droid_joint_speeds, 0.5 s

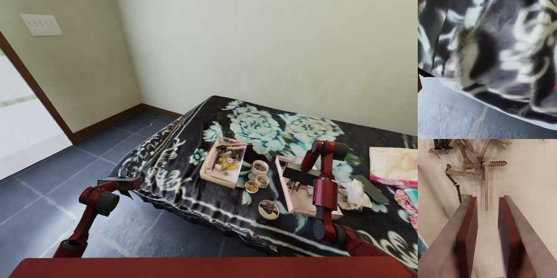R joints 137 -81 -74 -75 -10 122 7, 534 -467 45, -3 -5 -100, -48 -87 5, 14. L joints -88 -86 109 -125 13 76 -17, 576 421 71, 74 1 -67, -1 -100 -3, 92. Torso joints 386. Base. Camera 88 2 720, 79 0 -61, 0 -100 0

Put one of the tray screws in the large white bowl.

[-0.07, -0.01, 0.01, 0.03, 0.02, -0.10, 0.01, 0.86, 0.00, 0.00, 0.00, 0.00, 0.00, 0.00, 0.00, 0.01, 0.000, 0.000, 0.000, 0.000]
